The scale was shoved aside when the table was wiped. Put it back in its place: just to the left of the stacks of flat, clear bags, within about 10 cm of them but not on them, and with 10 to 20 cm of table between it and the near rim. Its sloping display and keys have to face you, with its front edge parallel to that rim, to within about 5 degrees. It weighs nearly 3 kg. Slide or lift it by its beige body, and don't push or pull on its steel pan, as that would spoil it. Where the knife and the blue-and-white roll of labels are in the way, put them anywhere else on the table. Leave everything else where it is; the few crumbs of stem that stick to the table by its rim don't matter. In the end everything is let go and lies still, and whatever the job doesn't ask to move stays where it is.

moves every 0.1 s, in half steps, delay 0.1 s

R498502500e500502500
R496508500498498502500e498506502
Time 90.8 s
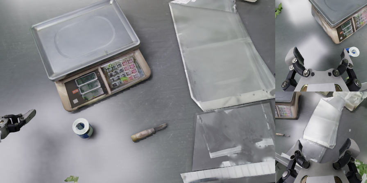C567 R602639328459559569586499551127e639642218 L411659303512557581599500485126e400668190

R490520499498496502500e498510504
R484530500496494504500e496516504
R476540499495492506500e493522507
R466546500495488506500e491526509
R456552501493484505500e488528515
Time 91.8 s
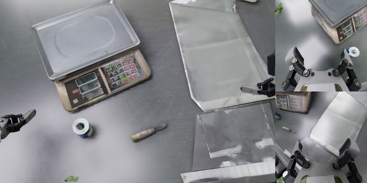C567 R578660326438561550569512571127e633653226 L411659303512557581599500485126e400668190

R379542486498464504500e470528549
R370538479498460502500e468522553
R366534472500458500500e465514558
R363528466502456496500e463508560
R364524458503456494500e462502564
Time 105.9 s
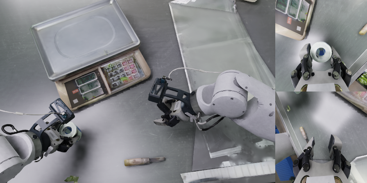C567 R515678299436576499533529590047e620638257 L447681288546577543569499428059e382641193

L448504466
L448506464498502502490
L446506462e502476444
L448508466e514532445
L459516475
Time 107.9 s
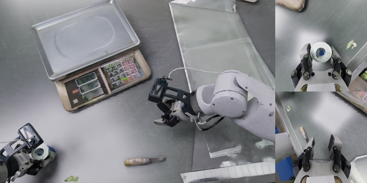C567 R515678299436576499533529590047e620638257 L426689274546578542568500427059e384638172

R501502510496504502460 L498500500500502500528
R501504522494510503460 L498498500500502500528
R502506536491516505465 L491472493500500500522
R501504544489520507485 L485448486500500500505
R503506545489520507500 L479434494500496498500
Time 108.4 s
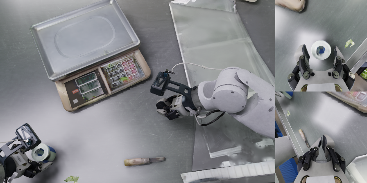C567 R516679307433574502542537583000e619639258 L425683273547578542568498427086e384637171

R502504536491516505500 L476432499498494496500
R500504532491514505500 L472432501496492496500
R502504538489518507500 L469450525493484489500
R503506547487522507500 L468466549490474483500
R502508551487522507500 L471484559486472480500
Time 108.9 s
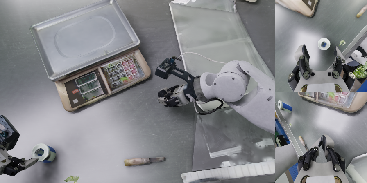C567 R517680316430571506552546572000e617640259 L419670277549575544576488436086e383631174

R502506551489520507500 L475496562486474480500
R502508551489522507500 L475502562486472480500
R502506549487522507500 L475504560484472480500
R502506549487522507500 L473504557484474480500
R502506551487522509500 L471504559484472482500
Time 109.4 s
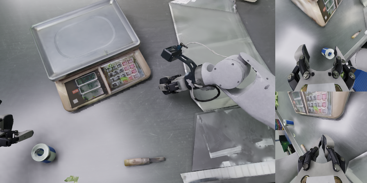C567 R517682330427567513562558553000e613642262 L414667295554569548584462462086e379613189

R502506549487522509500 L471510557484472482500
R504508551487522507500 L473512555484472482500
R502506551489522507500 L474518553484472482500
R502506551489522507500 L475518556484472482500
R500508548487522507500 L479520556484472480500
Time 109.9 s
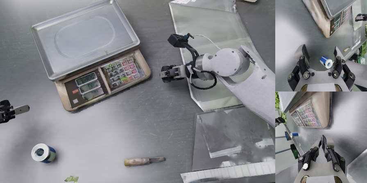C567 R518683342426565519567566535000e609644265 L409669309554566553582444487086e381600204

R498508550487522507500 L481522556486474480500
R496508548487522507500 L482528554486474480500
R496508548487522509500 L484530554486472480500
R494508550489522509500 L486530553486472480500
R492510549489522507500 L486530553486474480500
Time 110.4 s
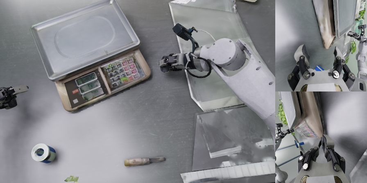C567 R518685355427562527567573513000e602645269 L405674324552562559568428515086e385600220

R489510547487522507500 L486530553486474480500
R485508547487522507500 L488528553486474480500
R489504529494512503500 L492518531491486489500
R489504523496510504500 L493516527493488491500e520504535
R489504527493512505500 L492514531493484489500e524506537
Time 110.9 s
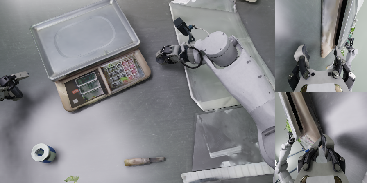C567 R515687365428562533564577495000e593646272 L402679336550559563549420535086e390605231

R487504527493512505500 L493520525491488493500
R492504521496508504500 L492516517493490493500
R492500515496506502500 L494510517497492494500
R492500513496506502500 L498508518497492494500
R490498513498506502500 L498506514496494496500e518500522
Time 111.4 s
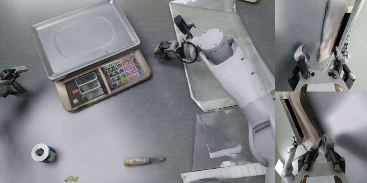C567 R514689370430562535561578487000e587646274 L401682341548559565540419544086e394607237

R493500511 L499504512498496496500e518496522
R493498509498504502500 L495508509496496500500
R493498511498504502500 L495506511496494498500
R495498511498504502500 L497508510496494496500
R495498507 L499504506
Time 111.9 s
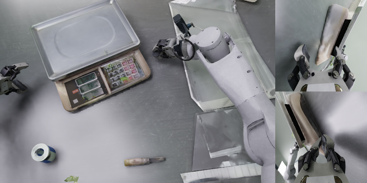C567 R513689372430562536560578483000e584646275 L400683343547559566536420547086e396608240

R496496504
R496496500 Le509494509
R496496500 Le509494509
R496496500
hold
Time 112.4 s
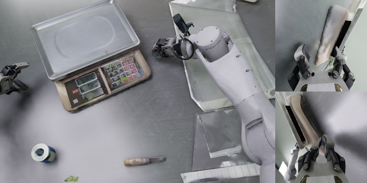C567 R512689372430562537560578483000e583646275 L400684343547560565536420548086e397608241

hold
hold
hold
hold
hold
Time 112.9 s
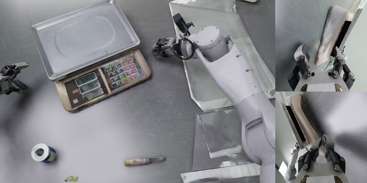C567 R512689372430562537560578483000e583646275 L400683343547559566535419548086e397608241

R496506500 L509510509502496500460
R492512499502500502500 L516522516502490500460
R490516499 L526530515502488500460
R492520497 L528530515502490498460
R490516499502500502500 L528528515502490498460e520502520
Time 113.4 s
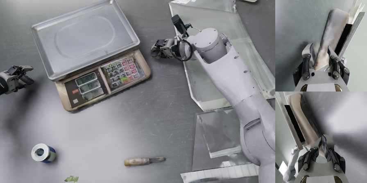C567 R510691372429560537559579484000e582647275 L403688347541558570532418548028e399608243

R492518499 L526530517502488498473e524502523
R492520499 L523534513500490502492
R492518499 L521530512500490500500
R496512500 L515522506500494500500
R504518498 L508520497496498500500
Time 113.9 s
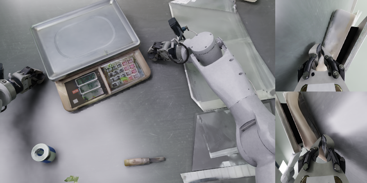C567 R508694372429559538558580484000e581649275 L409694351535557575527418550000e403609247

R508522497498500498500 L503520490
R509526495 L501520490496500500500e513498512
R505518494 L501514492e517496512
R504516496498500496500 L497514492496500504500
R506516497 L497510492
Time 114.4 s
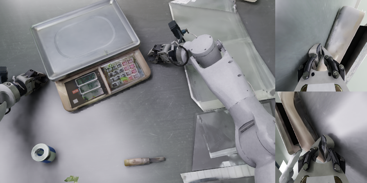C567 R509698371429560537559579484000e581649275 L409697349535558573527419552000e404610248

R508516497496502496500 L501514492496500500500
R506518497 L501516490
R506518497 L499520488494500501500
R506516497 L499520488e513500510
R506516497 L499520488e511500509
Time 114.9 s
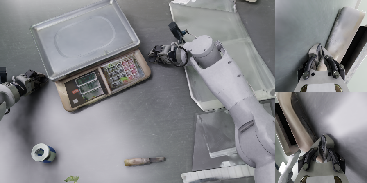C567 R510698371430561537559579483000e581650275 L409697349535558574526419552000e405609249

R506516497 L500520486
R506516497 L499520488
R506516497 L499520488
R506516497 L499520488
R506516497 L500520486
R506516497 L500520486
R506516497 L500520486
R506514497 L499514490
R506512499 L499510492498500502500
R504508498 L499506494
R506506499 L498504498500500500500
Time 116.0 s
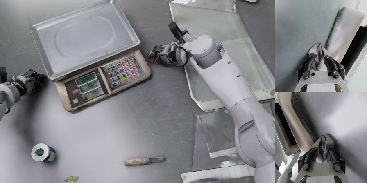C567 R510698371430561537559579483000e581650275 L409697349534559573527419552000e406609250

R504504500 L498500500
R502502500 L498496502
R504502500500500500500 L498496502502500500500e509496507
R498502498 L502496504e513494510
R494504497 L508502503
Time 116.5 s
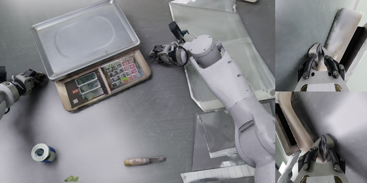C567 R509698371430561537559579483000e580649275 L409696350534558574527418551000e407608250

R492504497 L512502503
R490504497 L511500505
R488502497 L511500505
R490502497 L509500505498498500500
R492504497 L510502503
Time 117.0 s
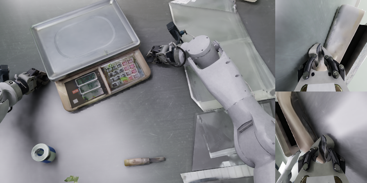C567 R507698371430561537560578483000e580650275 L411696351534559574527419552000e409608252

R494506495 L509502505
R494506495 L510502503
R494504495 L508502503e515498510
R496504498 L508502503e515496510
R494504495 L508504501
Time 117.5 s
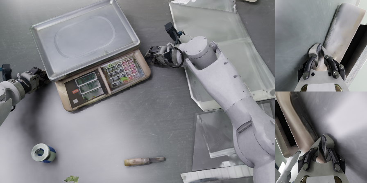C567 R506698370430561537560578483000e580650274 L413696352534558574527419552000e411608252

R493504495 L510502503
R491504493 L512500503
R489504493 L514500504
R487504492 L515500506
R483504490 L517500506
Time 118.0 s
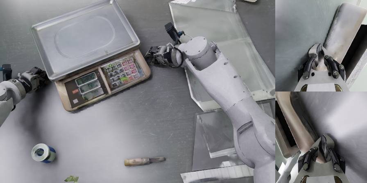C567 R506698370431562538560578482000e580650274 L413697352533559574527419553000e411607253

R481504490 L519498506
R500500500500500500500 L500500500500500500500
hold
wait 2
R491498495 L506498503
R485496492500498502500 L510494503502502498500
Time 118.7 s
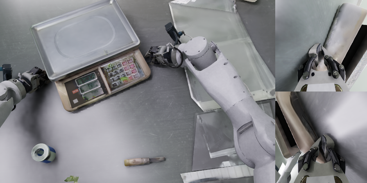C567 R506698370431562538560578481000e580650274 L413697352533559574527420553000e412607253

R475490489502494504500 L519490506
R465486486501492506500 L527484509504506496500
R458482483501490506500 L533478514504508496500
R452478478501490506500 L540472517507508495500
R448474478501490508500 L542468519509508495500
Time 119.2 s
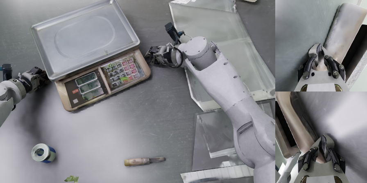C567 R506698370431562538560578481000e580650274 L413697352533559573528420553000e412607253

R446470478503488508500 L544462521509508493500
R446466478501488508500 L544456523509508493500
R448462478501488508500 L544452523509508493500
R448458478499488508500 L544450521507508493500
R448458478499488508500 L544450519505508493500e517476506
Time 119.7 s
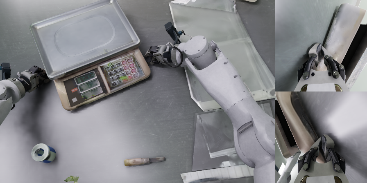C567 R506697370431562537560578481000e580650275 L412694353532559574527419553000e412606253

R448462478499488508500 L544454517505508494500e519478506
R450466478499490508500 L546462517502510496500
R454470477499490508500 L549468514503510494500
R455472473499490508500 L549470514507510493500
R457472469501490510500 L551472512507510493500
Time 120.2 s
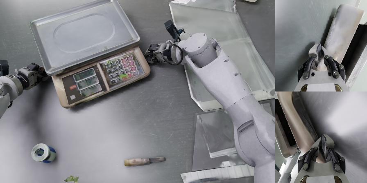C567 R506695370432563536561577480000e581649275 L412692353532560573527420554000e413603253

R459472467501492510500 L551472512507512495500
R460474461499492510500 L553470510507512495500
R462472459501492510500 L553470508507512493500
R464474460501492508500 L555472508507512493500
R463474457501492508500 L555472508507512493500
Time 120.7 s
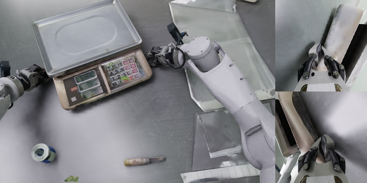C567 R508695367432563538560577479000e587652272 L414692351534560572528420553000e413602253

R463474457501492510500 L555470508507512495500
R465474456501492510500 L556470506507512495500
R465474456499492510500 L556472506507512493500
R465474456499492510500 L555472508507512493500
R465474456501492508500 L555472508507514495500
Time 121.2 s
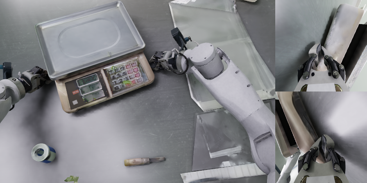C567 R511695362433563540559578477000e594654269 L416692349536560571530420553000e413601253

R465474456501492508500 L556472506507514495500
R467474456501492510500 L556472504507512493500
R467474458501494510500 L558474505507512493500
R467474458501494508500 L556474506507512495500e519488508
R462474459501492508500 L551472508507512495500e519488508
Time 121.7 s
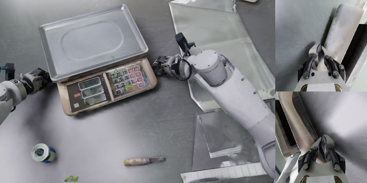C567 R513695357435563543558578475000e600657265 L419692348538560570532420551000e413600253

R462474463499490510500 L551472508505512494500
R464476466499490510500 L553474508505512493500
R464474466501492508500 L554474506505512493500
R464476466501492508500 L554474506505512493500
R461476467501490508500 L551474508507512495500
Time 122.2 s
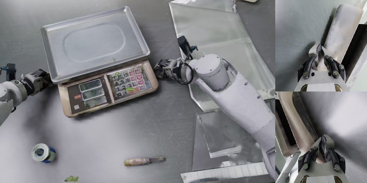C567 R515695354435563544558578474000e602658263 L420692346539560569532420551000e414599253

R461476467501490510500 L551474510507512495500
R461476471501492510500 L549474510507510495500
R459476475501490508500 L547474511507510493500
R456474477499490508500 L547474513505510493500
R456474477499490508500 L547476513505510493500
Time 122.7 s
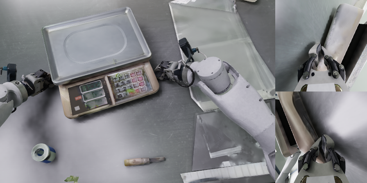C567 R515695353435562544557578474000e604658262 L421692346540560569533420551000e415599253

R456474477501490508500 L547476511507508493500
R458476477501490508500 L547476511507508493500
R458474477501490508500 L547476511505508493500
R456474477501488508500 L547476511505508493500
R456474477501488508500 L547476511505508493500
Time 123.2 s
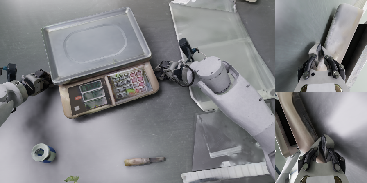C567 R515695353435563544557578473000e604658262 L421692346540560569533420551000e415599253

R459474475501490510500 L547476511505510494500
R461476471501490510500 L547476509505510494500
R463476468501490508500 L549476508505510494500
R466474466501492508500 L552476506507512495500
R468474460501494508500 L554476504507512495500
R471476456501494510500 L556476502505512493500
R471478454501492510500 L556476502505512493500
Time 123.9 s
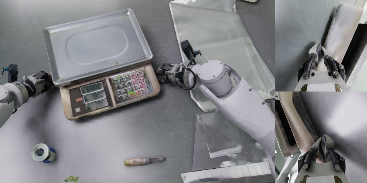C567 R517695350436562545556578472000e607659259 L422692345541561568534420550000e415598253

R471478454501492508500 L556476502507512495500
R473478455501494508500 L558476501507514495500
R473478455501494508500 L558476501505514494500
R473478455499494508500e519494488 L556476500505514494500
R473478455499494508500e519490490 L556476500507512493500
